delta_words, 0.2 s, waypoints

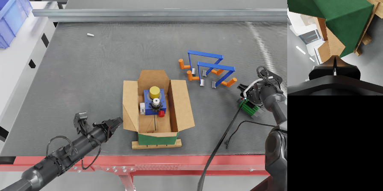R 469 665 436, 36 86 37, -70 -1 71, 40. L -91 589 298, 66 28 70, -42 90 4, 0. Camera 746, 0 82 57, 100 1 0

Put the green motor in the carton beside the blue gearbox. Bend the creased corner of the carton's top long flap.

R right 1 up 1 away 1 tipaway 0 close 14 L right 14 down 19 near 13 tipaway 1 cw 2
